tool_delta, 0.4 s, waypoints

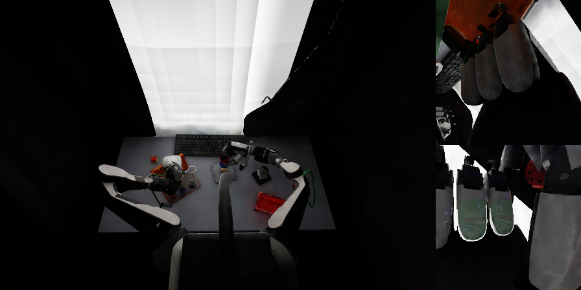R 36 1043 585, -74 -19 -65, 65 1 -76, 21, tips 38 93 75, 40 49 82, 18 74 8, 34 71 -5, 48 69 -18. L -209 1082 533, 42 90 14, -30 -1 95, 17, tips 30 -90 87, 32 -50 93, 16 -73 20, 28 -76 2, 48 -71 -4. Camera 1170, 0 83 55, 100 0 0

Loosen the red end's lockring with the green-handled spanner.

R500500500500500500486t500500500 L546477511488506475483t500500500i500500500
